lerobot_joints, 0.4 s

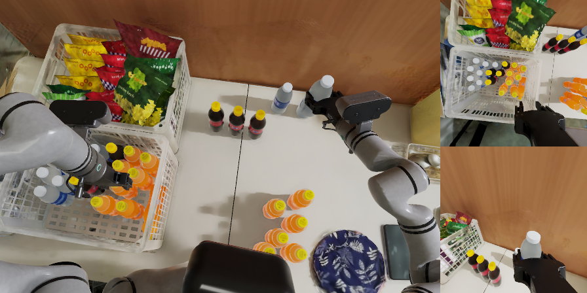R joints 32 85 -96 -103 -135 -58 196, 529 -171 305, 77 34 -54, 40 -92 -1, 53. L joints 54 14 24 112 38 74 -220, 202 271 347, -5 -1 -100, 13 -99 0, 42. Camera 127 21 1008, 30 5 -95, 18 -98 0
{"right_j1.pos": 32.2, "right_j2.pos": 85.1, "right_j3.pos": -96.0, "right_j4.pos": -102.8, "right_j5.pos": -134.8, "right_j6.pos": -58.5, "right_j7.pos": 195.5, "right_grip.pos": 82, "left_j1.pos": 53.8, "left_j2.pos": 13.6, "left_j3.pos": 23.6, "left_j4.pos": 112.4, "left_j5.pos": 38.1, "left_j6.pos": 74.0, "left_j7.pos": -219.7, "left_grip.pos": 65}

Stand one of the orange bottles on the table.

{"right_j1.pos": 34.0, "right_j2.pos": 89.0, "right_j3.pos": -93.1, "right_j4.pos": -95.2, "right_j5.pos": -144.3, "right_j6.pos": -58.6, "right_j7.pos": 198.6, "right_grip.pos": 19, "left_j1.pos": 57.8, "left_j2.pos": 11.4, "left_j3.pos": 27.0, "left_j4.pos": 118.0, "left_j5.pos": 41.7, "left_j6.pos": 67.8, "left_j7.pos": -220.6, "left_grip.pos": 67}
